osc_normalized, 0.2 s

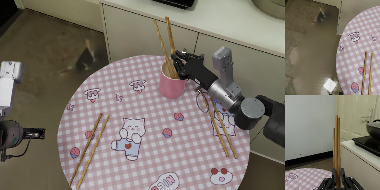R 624 -146 167, 87 50 0, 50 -87 0, 10. L 490 271 132, 40 -12 -91, -27 -96 0, 14. Camera 122 73 823, 51 -12 -85, -23 -97 0

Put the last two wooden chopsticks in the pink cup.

[0.001, -0.002, 0.004, 0.000, 0.000, 0.000, 1.00, 0.000, 0.000, 0.000, 0.000, 0.000, 0.000, 0.58]
